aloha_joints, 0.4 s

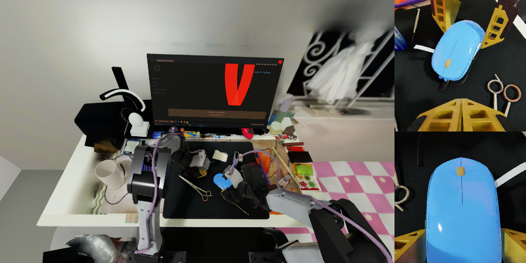R joints 21 83 29 1 -15 -19, 279 -66 37, 44 44 -78, 71 -70 0, 61. L joints -8 120 80 -62 51 104, 322 47 76, -23 -75 -62, -96 29 0, 0. Camera -52 77 812, 64 0 -77, 0 -100 1
[-0.143, 2.087, 1.401, -1.082, 0.887, 1.817, 0.00, 0.373, 1.455, 0.498, 0.012, -0.254, -0.336, 0.65]

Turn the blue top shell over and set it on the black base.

[-0.143, 2.087, 1.401, -1.082, 0.887, 1.817, 0.00, 0.373, 1.476, 0.499, 0.041, -0.255, -0.326, 0.59]
